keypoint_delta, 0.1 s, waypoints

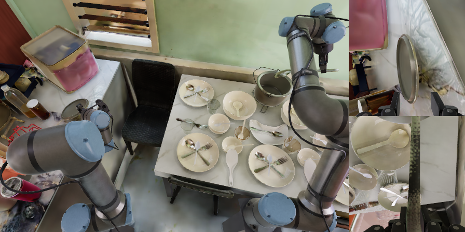R 729 732 757, 44 87 -20, 42 0 91, 20. L -527 908 631, -61 60 53, 45 80 -39, 42. Camera 1075, -2 83 55, 100 3 0

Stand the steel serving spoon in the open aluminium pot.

R460533507521490507508491478 L500500500498497502502504498
